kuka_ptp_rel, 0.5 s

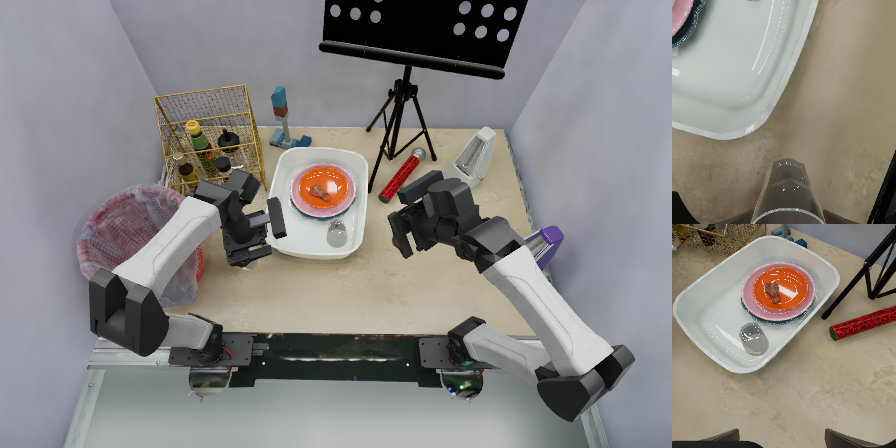R joints 31 58 63 -50 -4 -2, 214 -163 222, 57 43 -70, 59 -81 -2, 74. L joints -21 79 65 -71 8 54, 209 236 131, 5 -16 -99, -97 -25 0, 58. Camera -169 -5 954, 49 1 -87, 1 -100 0

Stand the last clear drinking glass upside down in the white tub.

R: PTP_REL {A1 -8.62, A2 -3.44, A3 -8.36, A4 12.21, A5 -20.41, A6 8.05}
L: PTP_REL {A1 0.02, A2 -8.15, A3 -3.27, A4 9.16, A5 15.25, A6 -7.66}
L: GRIP(17.9)
